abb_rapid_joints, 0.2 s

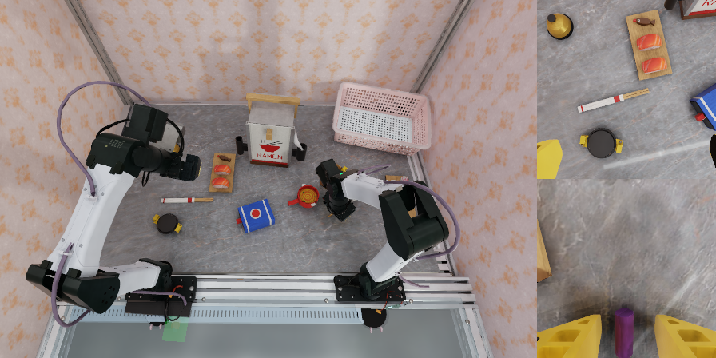R joints 22 93 46 -39 15 75, 256 -245 13, 15 -21 -97, -80 -60 1, 34. L joints -12 70 86 -77 -2 -3, 259 237 286, 47 -10 -88, -21 -98 0, 93. Camera -165 -1 939, 50 -1 -86, 0 -100 1
T_ROB_R: MoveAbsJ [22.1,93.0,45.8,-38.7,14.6,74.8], vmax, fine, tool0;
T_ROB_R: g_MoveTo 34.3;
T_ROB_L: MoveAbsJ [-11.9,70.0,86.1,-76.9,-1.7,-3.4], vmax, fine, tool0;
T_ROB_L: g_MoveTo 92.9;

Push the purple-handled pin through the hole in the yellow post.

T_ROB_R: MoveAbsJ [21.9,93.2,46.0,-38.6,14.3,75.1], vmax, fine, tool0;
T_ROB_R: g_MoveTo 27.0;
T_ROB_L: g_MoveTo 93.0;
